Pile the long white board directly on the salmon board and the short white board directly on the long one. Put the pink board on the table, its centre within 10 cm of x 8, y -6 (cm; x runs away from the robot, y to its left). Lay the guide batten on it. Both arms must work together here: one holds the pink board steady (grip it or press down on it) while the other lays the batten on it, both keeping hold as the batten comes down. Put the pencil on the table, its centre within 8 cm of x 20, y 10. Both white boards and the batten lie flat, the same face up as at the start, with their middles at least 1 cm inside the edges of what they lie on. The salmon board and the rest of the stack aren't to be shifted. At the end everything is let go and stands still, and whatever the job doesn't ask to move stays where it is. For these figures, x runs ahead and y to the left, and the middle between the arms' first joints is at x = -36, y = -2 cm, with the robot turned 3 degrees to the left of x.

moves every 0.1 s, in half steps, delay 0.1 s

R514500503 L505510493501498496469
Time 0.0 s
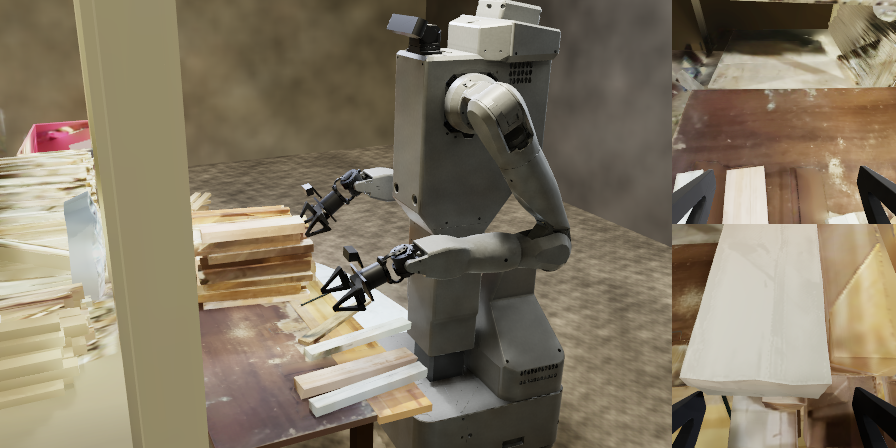C521 R472696758426563475468499595089e615676804 L494696638412537471467496594089e642683696

R525494507500496500500 L511520493503498492469
R551508512503490499500 L521538478505494487482
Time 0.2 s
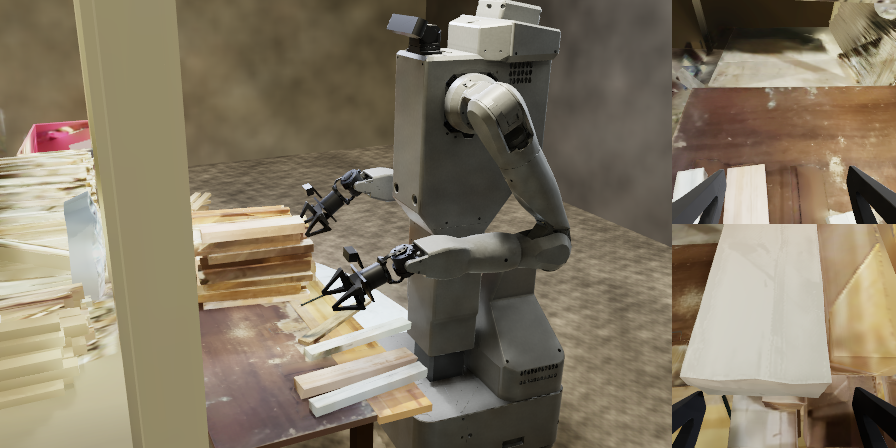C521 R473696758426563475468499595089e616675805 L494697637412538470467496594066e642683696

R568516512503484499500 L527550467506492483500
R562518512503486497500 L523542472506494485500e504500482
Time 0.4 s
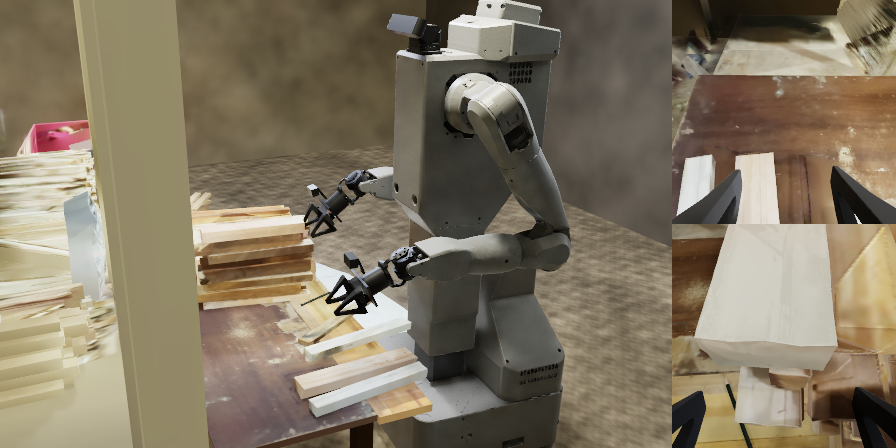C521 R478697759427562473464499593089e620672808 L497701634415543469464497593056e642683696

R545538504504484495460 L522542474507494486500e503502480
R530552494501478498460 L524548468506494483500
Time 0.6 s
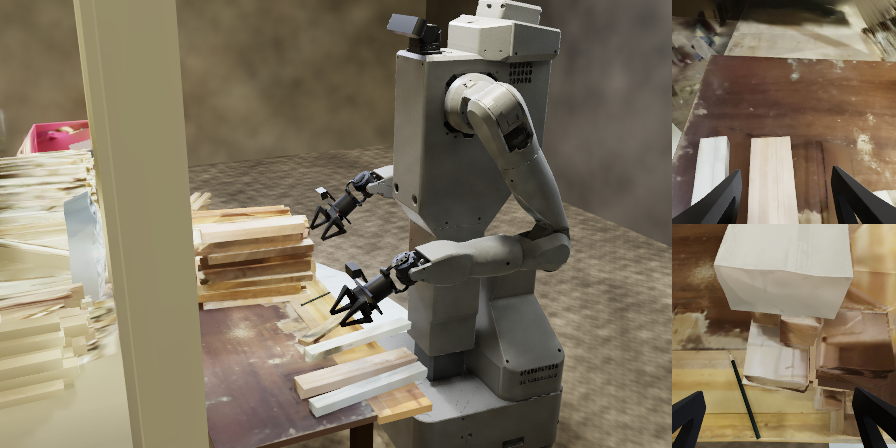C521 R484700760430564470460499592082e624667814 L499706630419549467460496592056e641683695

R524556492503476499460 L525550467507492481500
R522564493504478495475 L525550467507492481500
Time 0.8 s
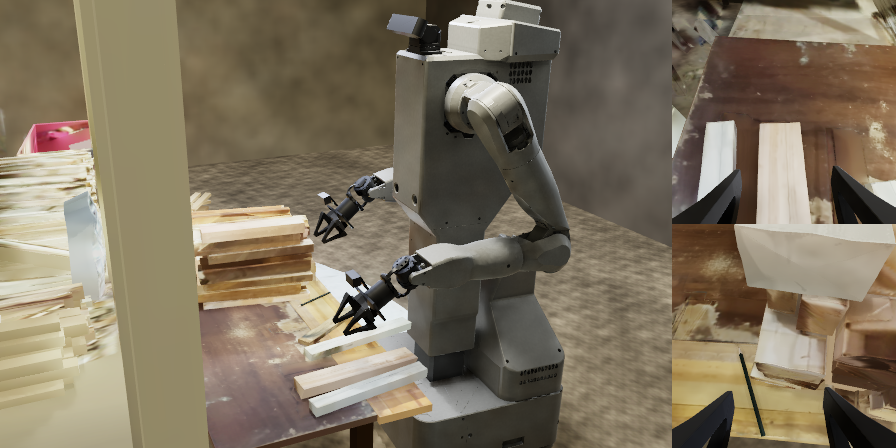C521 R486705759432564464453499588046e624665818 L502711626423555466457496590056e641684693

R516566487504476495491 L522548470506494483500
R509562486503478497500 L524548468506494483500
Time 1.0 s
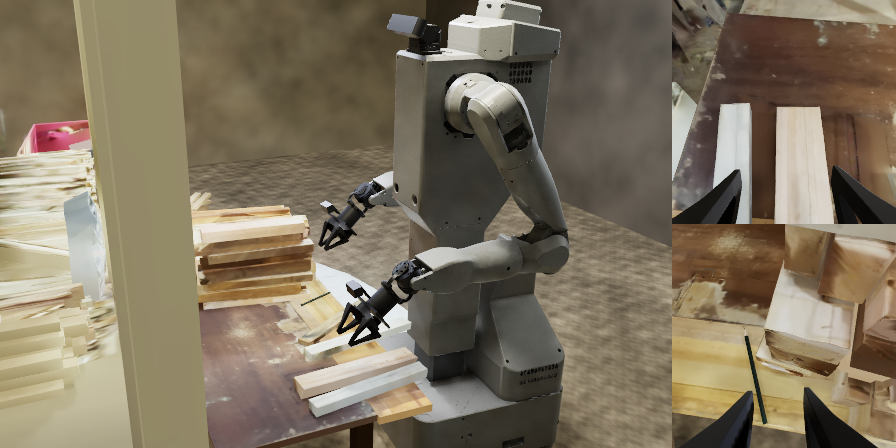C521 R489712758436566460447500585029e622664824 L505716622428561465455497589056e639684693

R503550491502480501500 L523542472506494485500
R499538491502484501500 L516534478504494489500e500502477
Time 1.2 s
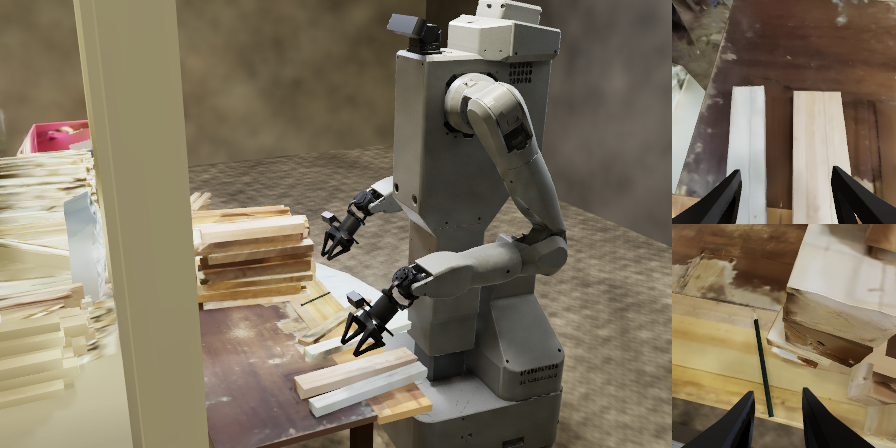C521 R490719757440567456441500581029e619664827 L507721619433566465452498588056e638685692

R501530492501486498500 L512526485503496491500e503502475
R498522493500488500500 L512520485503500491500
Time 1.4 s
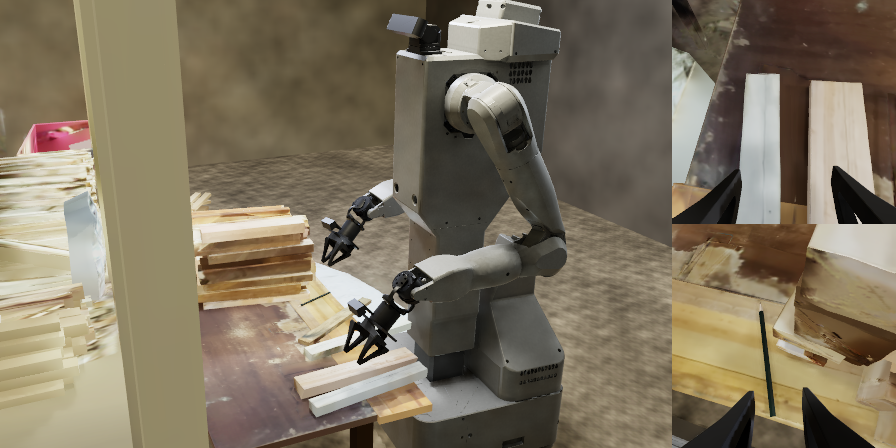C521 R491724756443568454437500577029e617665830 L509724616437569464449498586056e637686690

R498516495501490503500 L508516490502500494500
R500512494500492500500 L505514493501500496500
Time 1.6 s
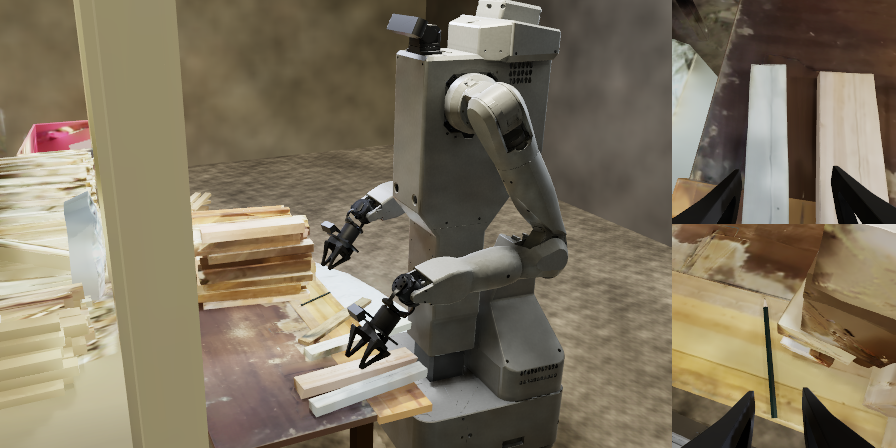C521 R491726755445568452434500575029e615665831 L510726615439571464448499586056e637686688

R500508494500494500500 L505512498501500496500
R497506497499494502500 L505510498501500496500
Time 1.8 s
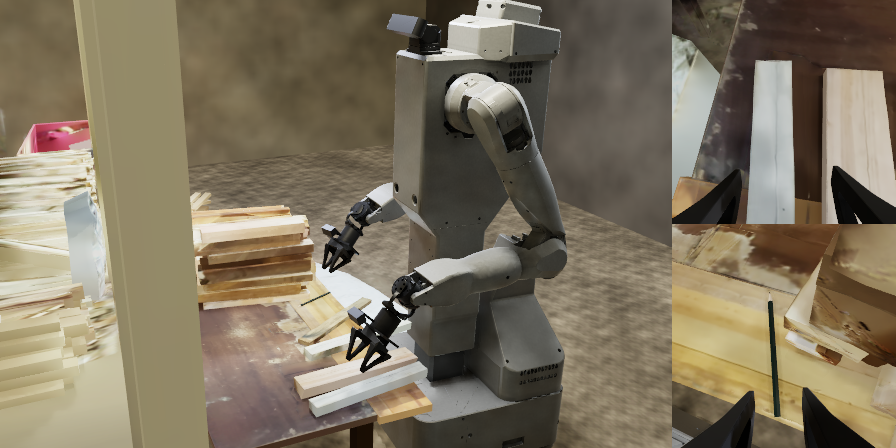C521 R491728755446568451433500574029e614665832 L510728614440572464448499585056e637686688

R498506495499494502500 L506508496501498496500
R499508497500494500500 L506510496501498496500e508498477
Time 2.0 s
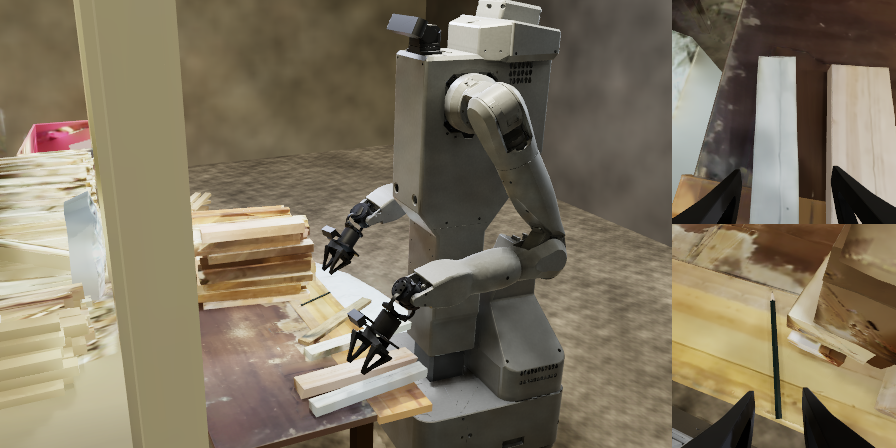C521 R492729754447568450431500573029e613666832 L511729613442573464447499585056e636686688

R498504495 L503508497e512498474
R497498497 L503504499
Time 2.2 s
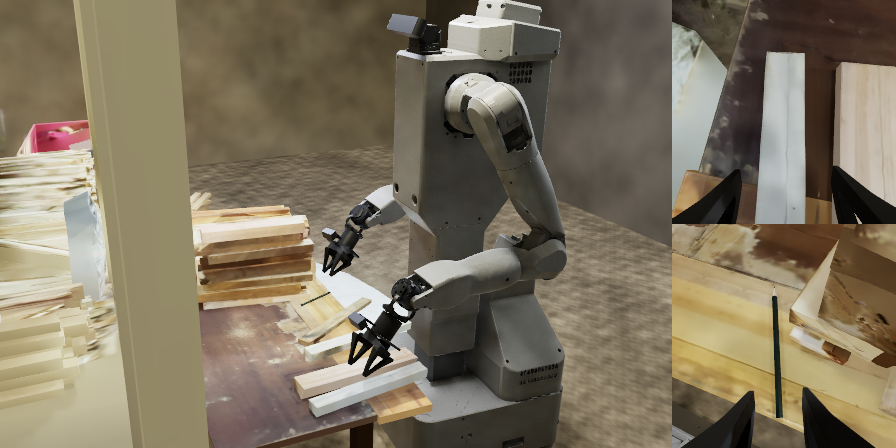C521 R492731754448569449431500572029e612666833 L512730612443574464445499584056e636686687

R497494497e489498513 L503502503
R496492499e489498513 L502502507
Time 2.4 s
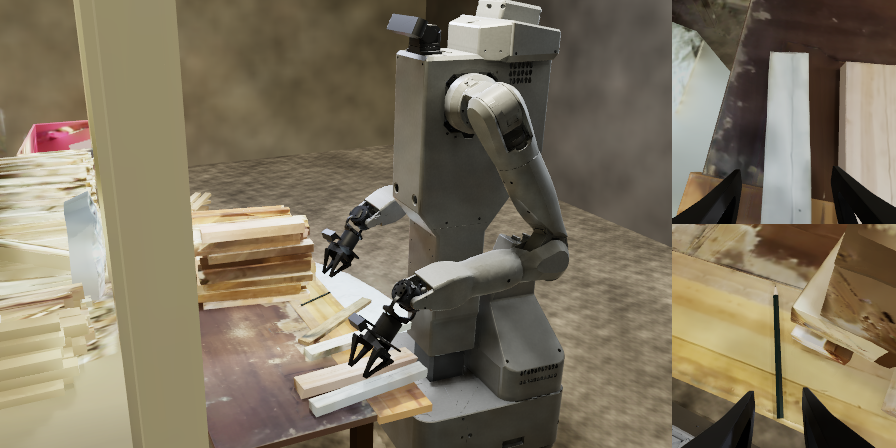C521 R492731754448569449430500572029e611666833 L512730611443574464446499584056e637686685

R496492500 L502502507
R494492500 L500500504
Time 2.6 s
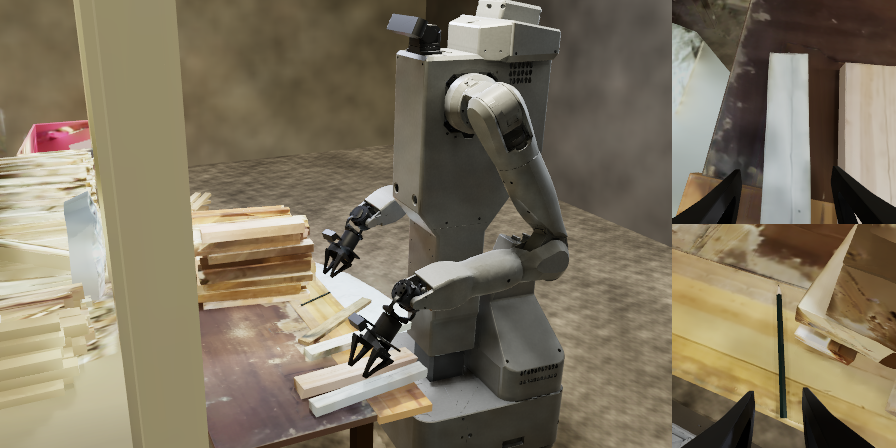C521 R492732753449569449430501571029e611666834 L512730611443574464446499584056e637686685

R494492500
R496494499
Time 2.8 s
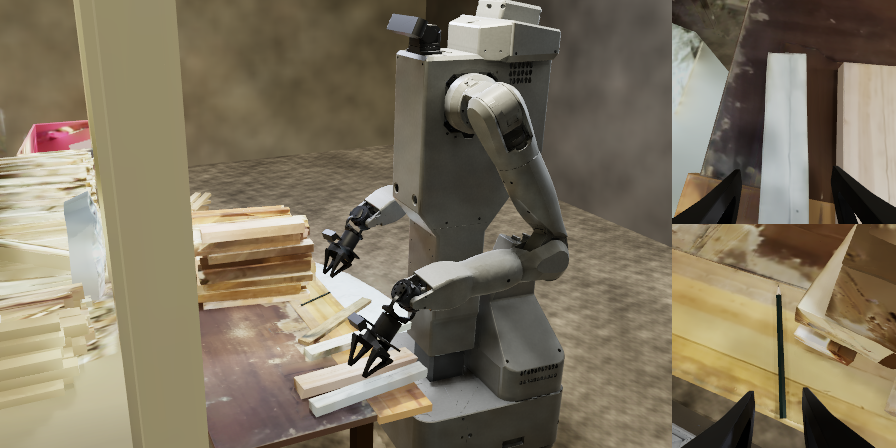C521 R492731753448569449430501571029e611666834 L512730611443574464446499584056e637686685

R498496499
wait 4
R499512497500498500500 L499506502
R495522496500496500500 L500510500501502498500
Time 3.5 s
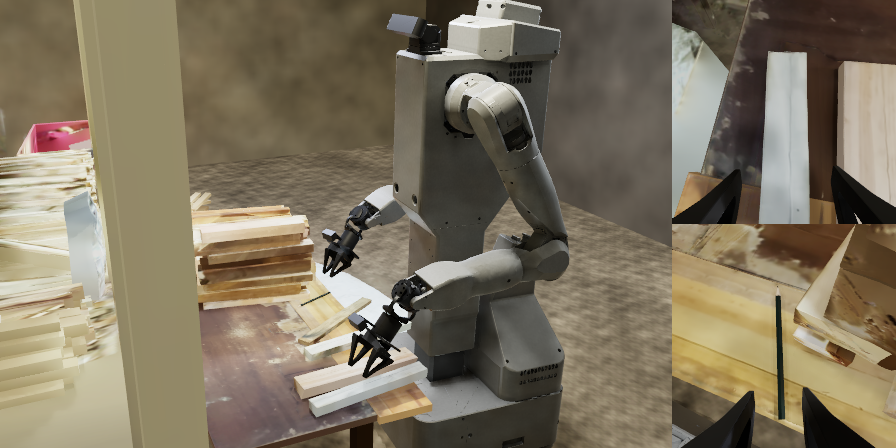C521 R492731753448568448430500571029e610666834 L512730611443574464446500584056e637686684

R489542494502496501500 L502522501
R489560490501494498500 L503532499
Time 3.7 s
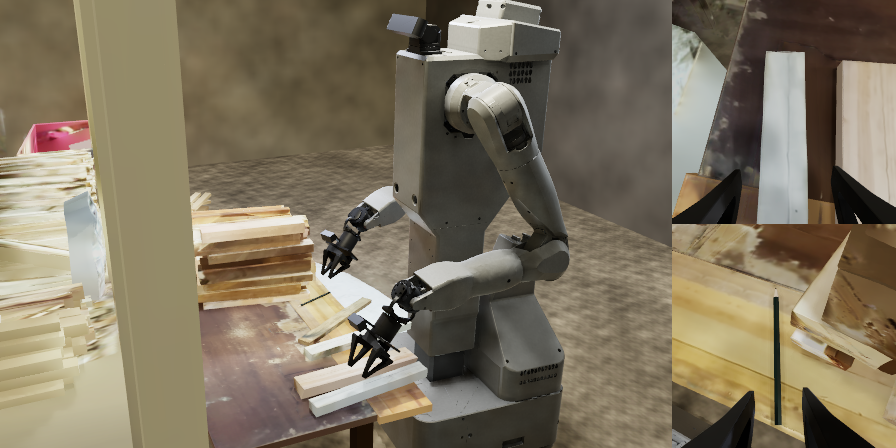C521 R491733753448568448429500570029e609667834 L512731611443574464447500585056e637686684

R490556488 L502540501e509496480
R488544491 L501542503e508496477
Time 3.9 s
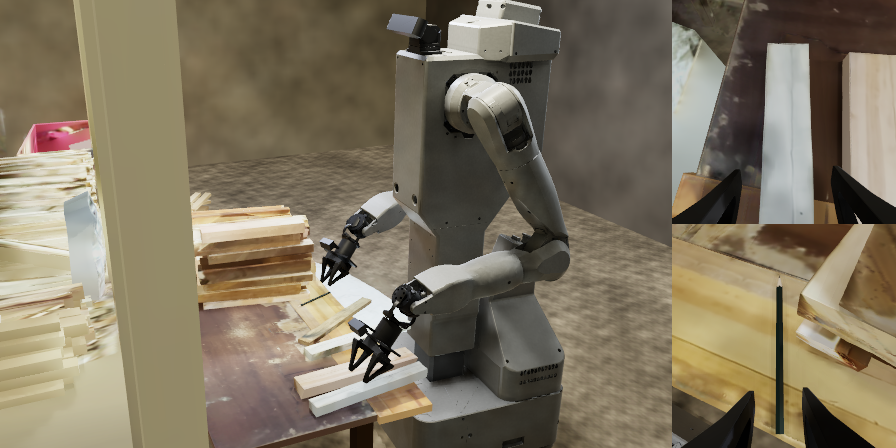C521 R490740752450569447428501569029e606669834 L512734611443574464447500585056e638686683

R493530495 L503536497
R498518493 L507532494
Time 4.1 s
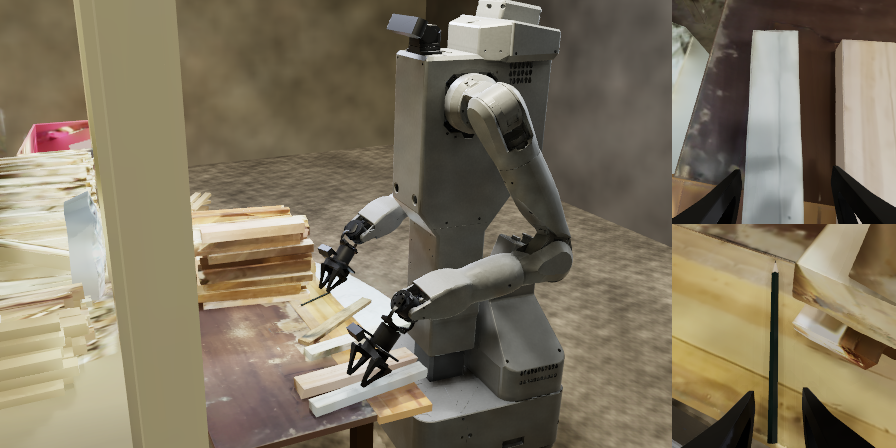C521 R489744752451569447427500569029e604670833 L511739613442574466448499585056e639686681

R499512497 L503524497
R501510496 L501520498
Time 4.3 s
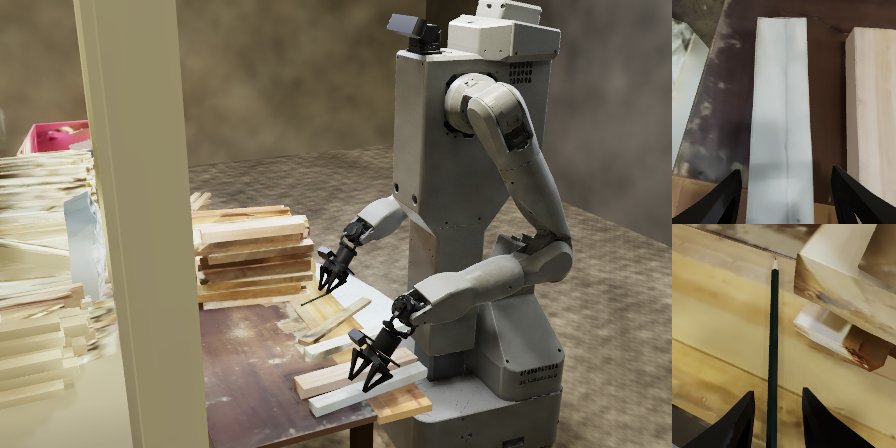C521 R489745751451569447427500568029e603671832 L512741612443574465447499585056e639686681

R501510498 L499512497
R503510499 L499508497
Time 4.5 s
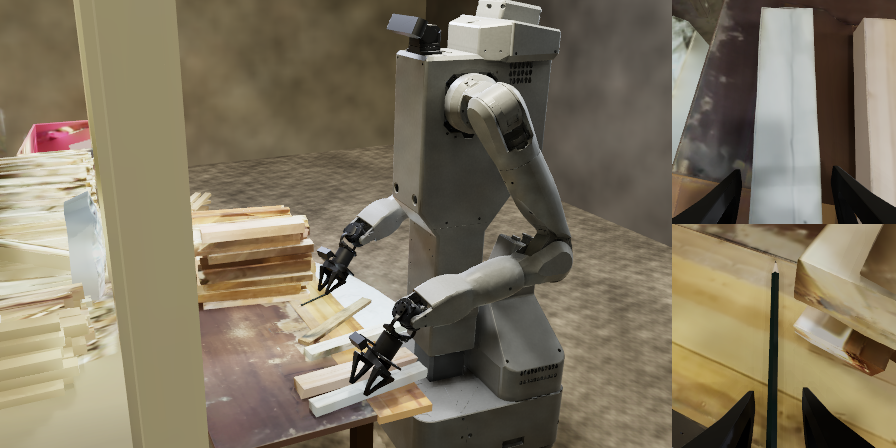C521 R488746751450569447427500568029e603671832 L513743612443574465447500585056e639686681

R503506497500500500471 L498502499500502500460e504498489
R501502496499500502471 L498500499500502500460e504498489
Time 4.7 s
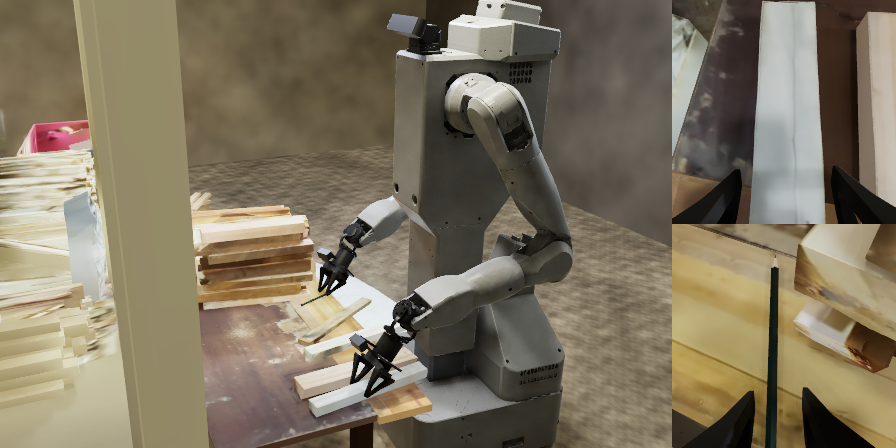C521 R488747751450569447427500568022e603671832 L513744612443575465447500585049e639685681

R501502496499500502486 L499498497500500500460
R503502499500500500495 L497498497499500502460
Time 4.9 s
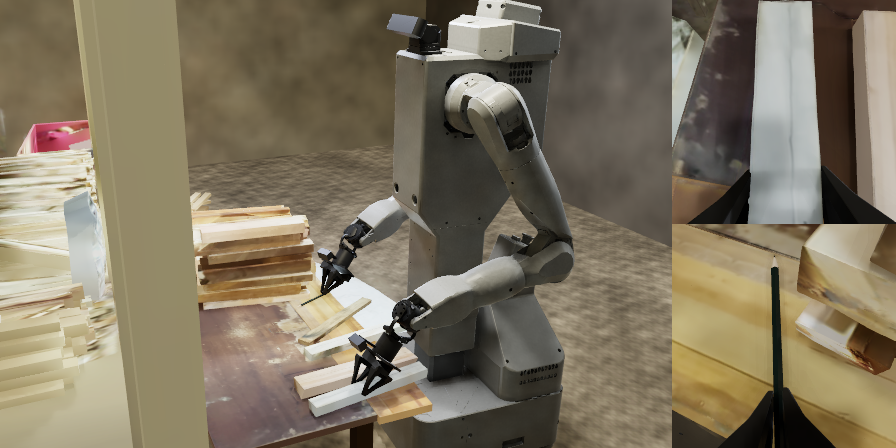C521 R488747751450568446427500568006e603671832 L513744612443575465448500585041e639685680

R503502499502500501495 L496500499499500502460
R503500499500500500495 L498500499500500500460
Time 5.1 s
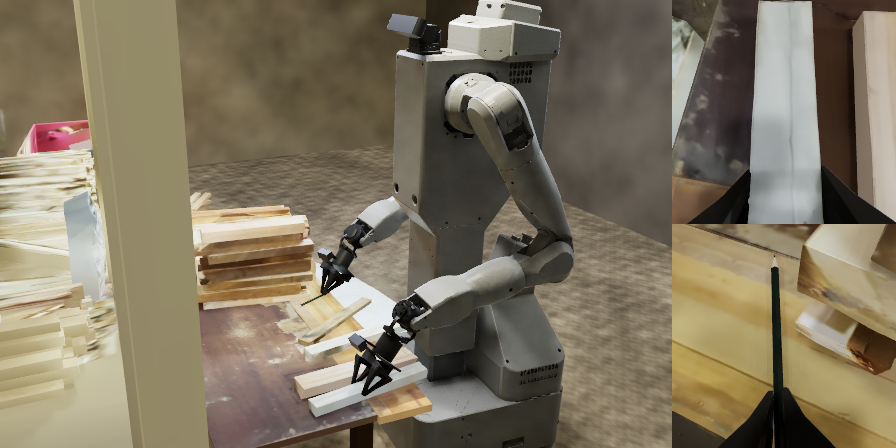C521 R488747751450568446427500568006e603671832 L513744612443574465448500585041e639685680

R501490496 L499488497
R503482497 L500478500
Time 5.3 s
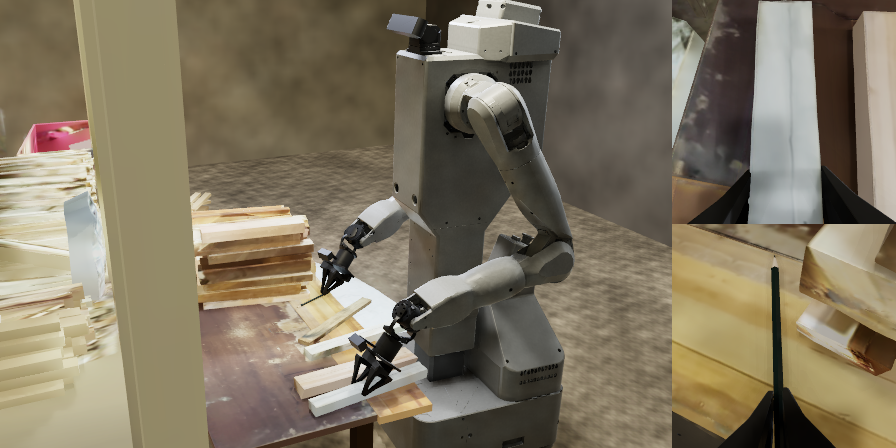C521 R488747751450568447427499568006e603671832 L513744612443574465448500585041e639685680

R507464488 L497454508
R510446472 L492426510
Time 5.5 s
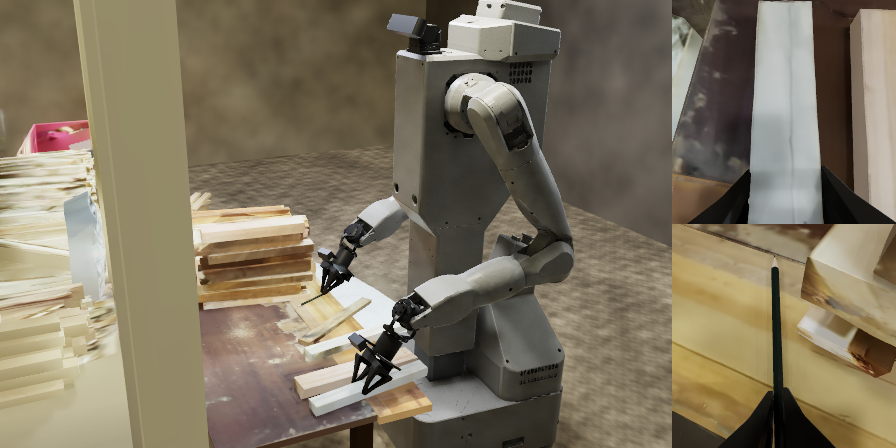C521 R488745750450568447427500568006e604671832 L513743613444576466448500586041e639685680

R512454468 L485436522499504504490e514494490
R514472469 L483462534499508502490e514494486
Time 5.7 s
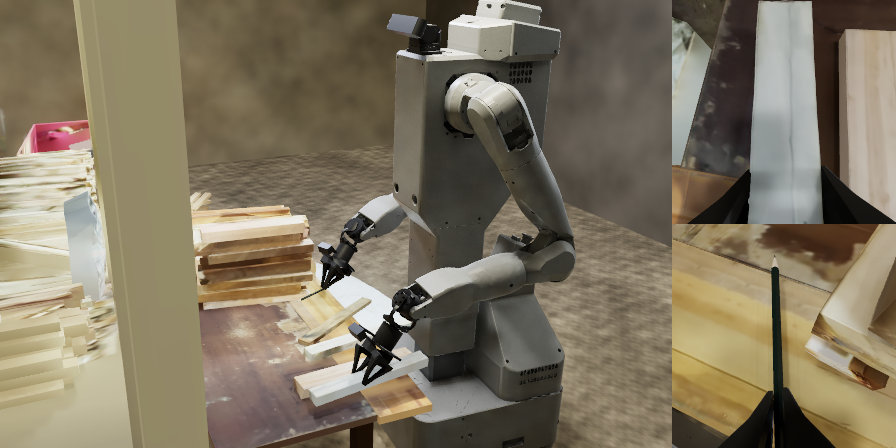C521 R489740748450568447427500568006e604671832 L513738613444576466449500586041e640685680

R511482476 L487482536500508500490
R507488486e497500503 L488482526499506502490
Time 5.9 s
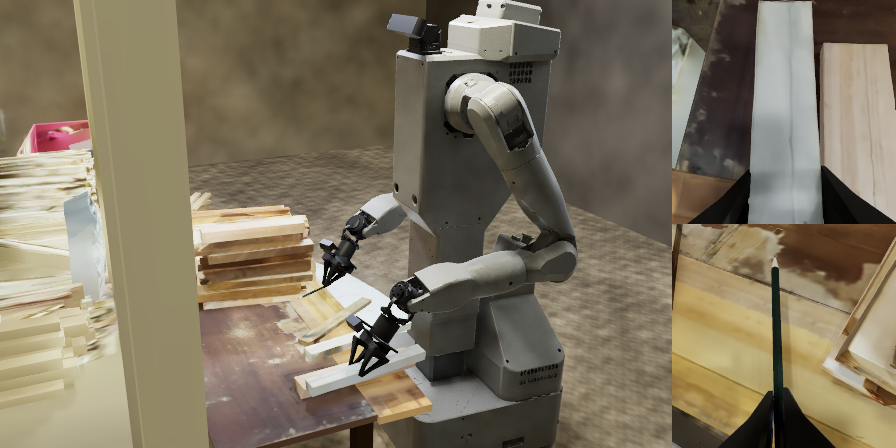C521 R490736744450568446427500568006e605671830 L511733617443575468451500587041e641684679

R504490489e496500505 L491484520
R504490489 L492486516497504501490
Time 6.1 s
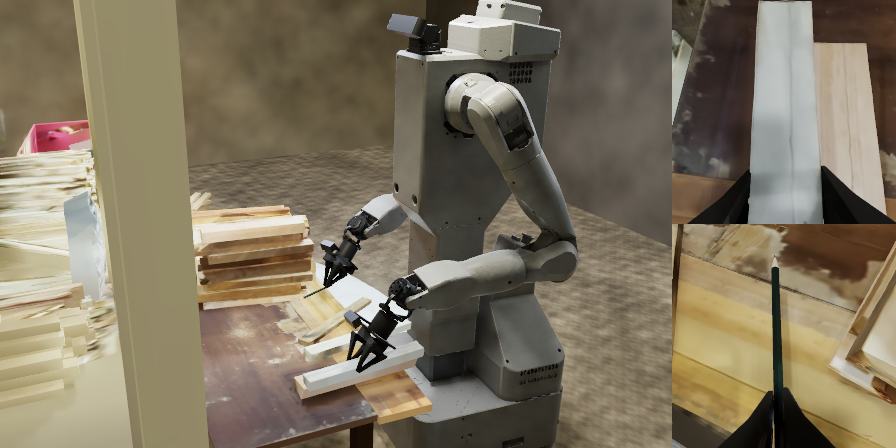C521 R491736742450568447427500568006e606671830 L510732620442575469452499588041e641684679

R500492494 L493488514e508496479
R503494492 L493488512e510496474
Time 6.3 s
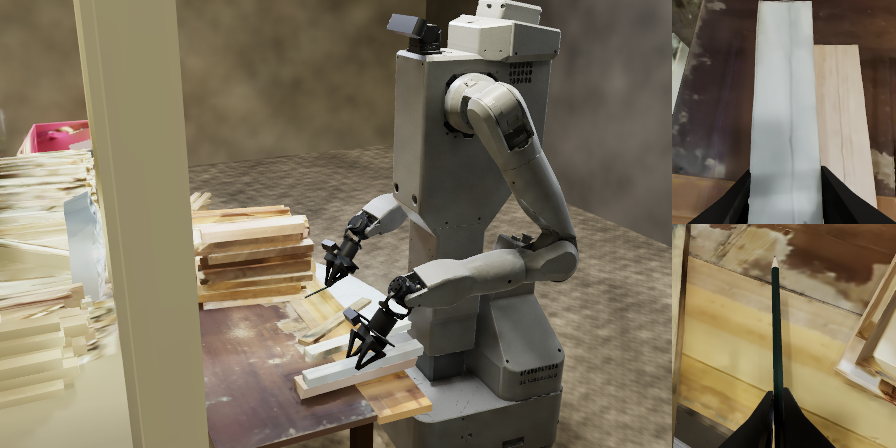C521 R492735741450568446427500568006e606671830 L509732621441575469453500588041e642684678

R503494492 L493488512500504500490
R501492492 L492488510
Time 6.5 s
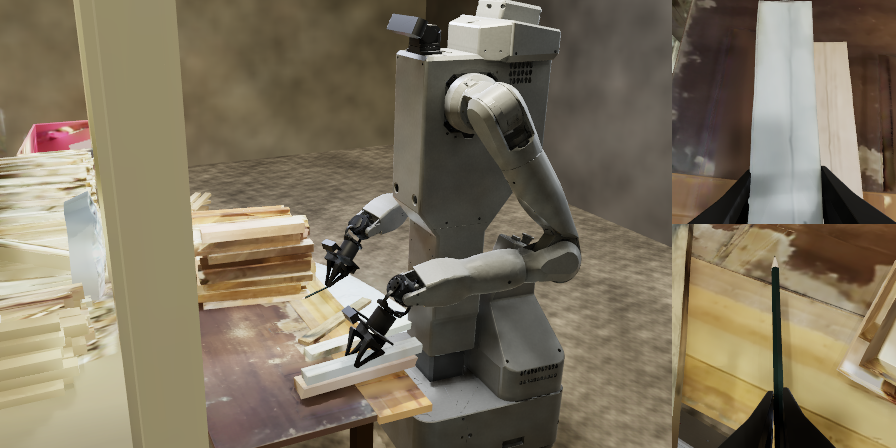C521 R492735741451568446427500568006e606671830 L508731624441575470454499589041e643684676

R500492494 L493490506
R500494496 L497492503e505498487
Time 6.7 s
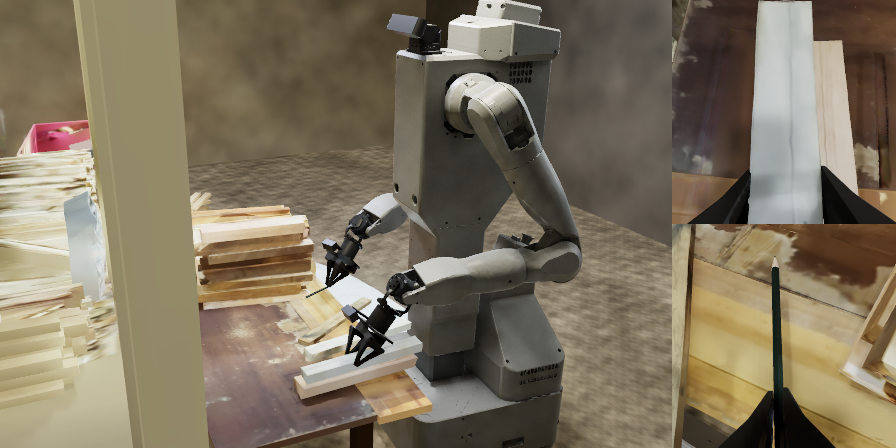C521 R493734740451569447427500568006e606671830 L509731624441575470454500589041e643684676

L497494501e506496485
L496492500
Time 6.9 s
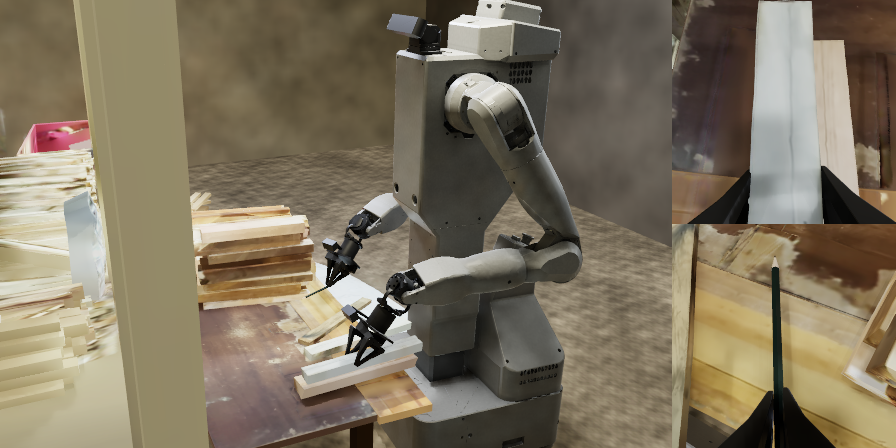C521 R493734740451568446427500568006e606671830 L509731625442576470454500589041e643683675

L496492499
L499492497
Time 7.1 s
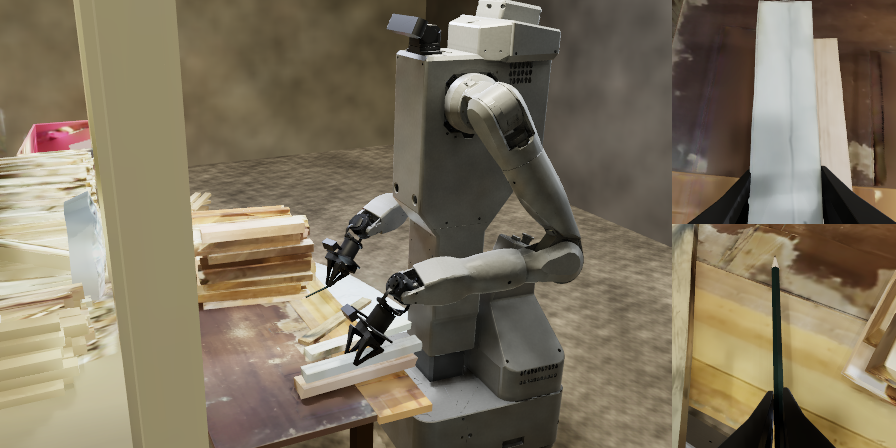C521 R493734740450568446427500568006e606671830 L508731626441576471455499589041e643683674

L499494497
L499496497
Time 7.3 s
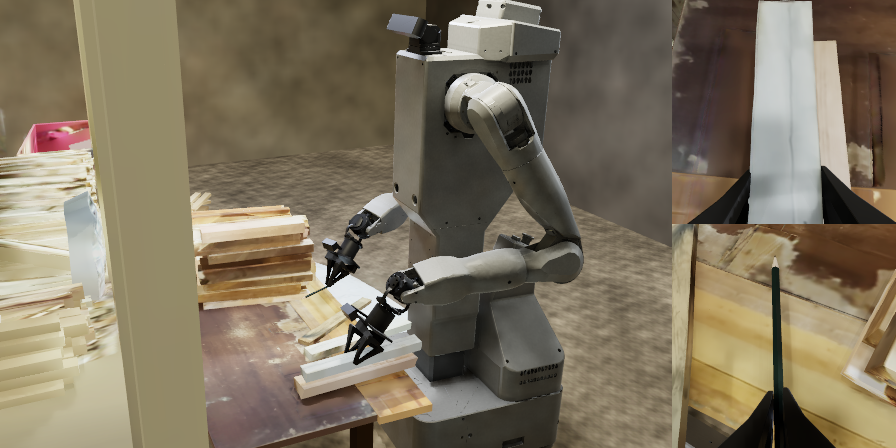C521 R493734740450568447427500568006e606671830 L508731626441575471455499589041e643683674

hold
hold
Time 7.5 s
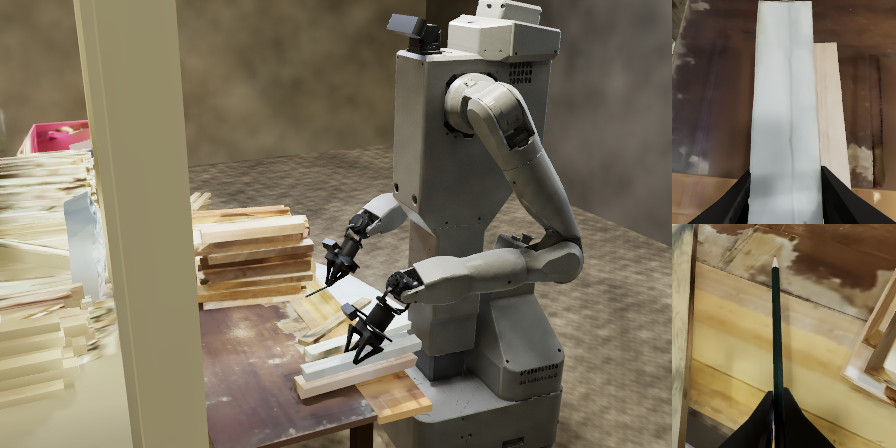C521 R492734740450568447427500568006e606671830 L508730625441575470455499589041e643683674

R496500492 L492506505
R492502486 L482514515
R483502466 L473522520
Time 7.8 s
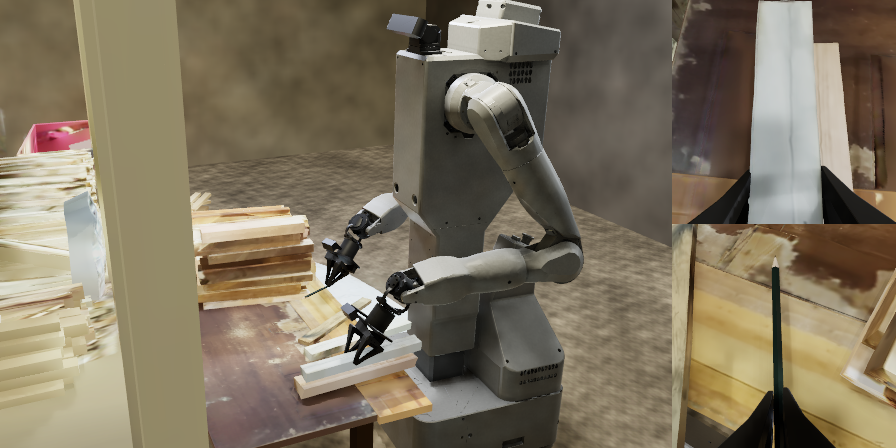C521 R492734739450568447427500568006e605672829 L508731625441575470454500589041e643683674

R477502451500498500495 L466526528e477510492
R470500438 L474524518e485506484
